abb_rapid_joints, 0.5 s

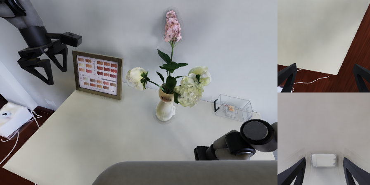R joints -69 67 -114 -122 -62 -12 -43, 227 -187 16, 0 -1 -100, 9 100 -1, 58. L joints -109 66 -100 -88 28 9 -87, 399 312 313, -21 -15 -97, -98 -2 22, 86. Torso joints 589. Base. Camera 65 61 575, 70 0 -72, 0 -100 0
T_ROB_R: MoveAbsJ [-68.9,67.1,-113.8,-121.6,-61.8,-11.8,-42.6], vmax, fine, tool0;
T_ROB_R: g_MoveTo 57.9;
T_ROB_L: MoveAbsJ [-108.5,66.0,-99.7,-87.9,28.3,8.7,-87.3], vmax, fine, tool0;
T_ROB_L: g_MoveTo 85.8;
Set_torso [588.8];
Set_base [0.0,0.0,0.0];

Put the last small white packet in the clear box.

T_ROB_R: MoveAbsJ [-68.0,66.2,-113.8,-120.8,-62.1,-11.2,-42.5], vmax, fine, tool0;
T_ROB_R: g_MoveTo 40.0;
T_ROB_L: g_MoveTo 86.1;
